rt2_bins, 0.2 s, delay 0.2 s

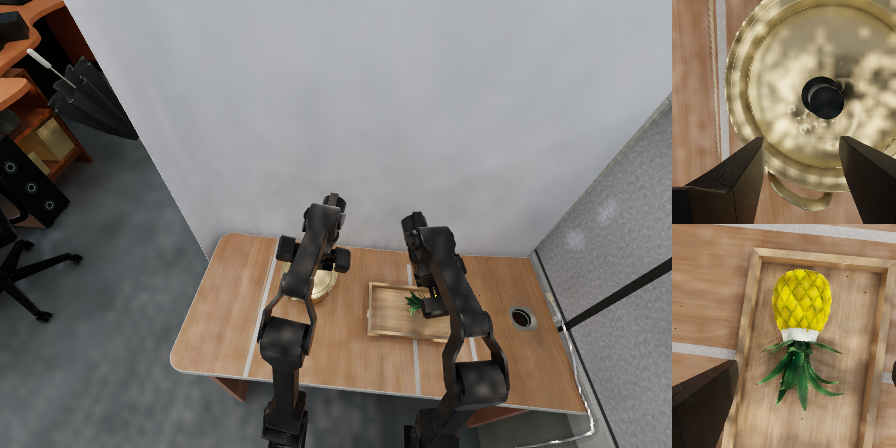R 328 -160 154, 9 -34 -94, -99 -16 -3, 78. L 367 164 145, 10 29 -95, 6 -96 -28, 39. Camera -62 63 880, 62 4 -78, 10 -99 3

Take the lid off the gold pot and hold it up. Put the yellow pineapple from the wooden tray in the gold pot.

0 130 122 119 127 128 128 24 131 129 124 129 128 127 138
